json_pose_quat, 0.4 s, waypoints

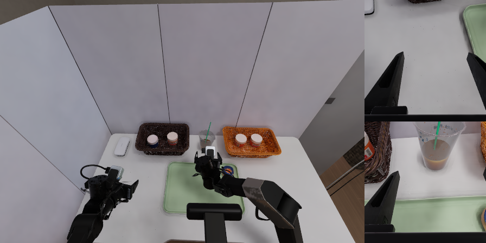R 413 -32 139, 94 -2 -34, -3 -100 -1, 96. L 244 308 185, 80 -15 -58, -18 -98 1, 73. Camera -76 57 858, 70 4 -71, 4 -100 -2
{"right": {"position": [0.413, -0.032, 0.139], "rotation": [0.005, 0.818, -0.014, 0.576], "gripper": 0.096}, "left": {"position": [0.244, 0.308, 0.185], "rotation": [0.045, 0.884, -0.079, 0.458], "gripper": 0.073}}

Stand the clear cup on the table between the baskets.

{"right": {"position": [0.413, -0.034, 0.139], "rotation": [0.008, 0.818, -0.013, 0.575], "gripper": 0.097}, "left": {"position": [0.245, 0.308, 0.185]}}
